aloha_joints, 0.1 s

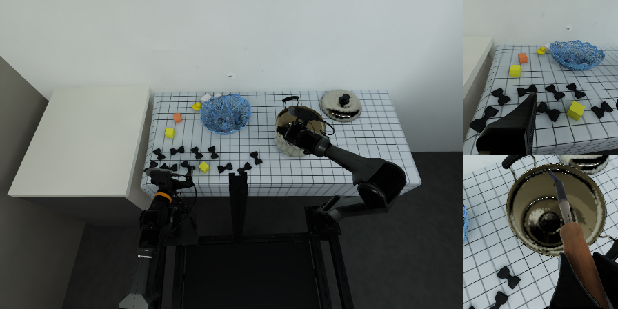R joints 40 80 -53 -37 62 86, 282 -202 216, 50 -28 -82, -46 -89 2, 30. L joints -7 2 2 -12 22 7, 178 257 174, 92 -20 -35, -18 -98 9, 100. Camera -197 43 1008, 46 1 -89, -3 -100 -2
[-0.114, 0.032, 0.027, -0.211, 0.383, 0.119, 1.00, 0.701, 1.395, -0.931, -0.654, 1.080, 1.496, 0.30]

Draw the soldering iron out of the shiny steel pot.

[-0.114, 0.032, 0.027, -0.211, 0.384, 0.119, 1.00, 0.818, 1.346, -0.958, -0.746, 1.174, 1.535, 0.00]
